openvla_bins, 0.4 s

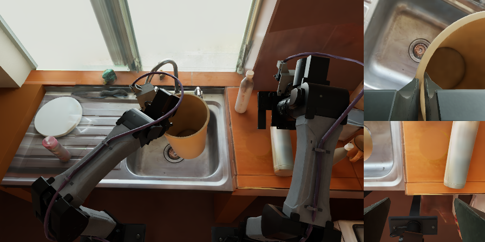R 274 11 644, 6 5 100, 100 3 -6, 87. L -79 6 767, -12 -23 97, 92 -40 2, 4. Camera 872, -2 -56 -83

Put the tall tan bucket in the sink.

128 128 128 128 128 128 255 129 149 164 127 128 129 0
